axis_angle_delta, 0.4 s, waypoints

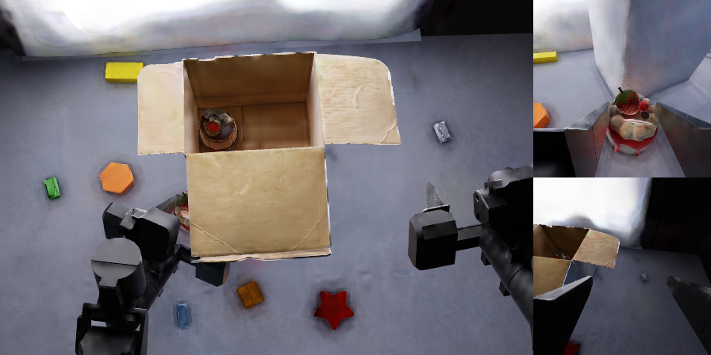R 449 -224 260, 81 11 -57, 13 -99 0, 86. L 495 112 46, 80 -44 -41, -45 -89 7, 48. Camera 279 13 893, 29 -2 -96, -6 -100 0

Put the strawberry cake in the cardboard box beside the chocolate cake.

right position: 0.0 0.0 0.0
left position: -5.7 4.3 4.3; rotation: -0.02 -0.06 1.00 3.0; gripper: 0.4
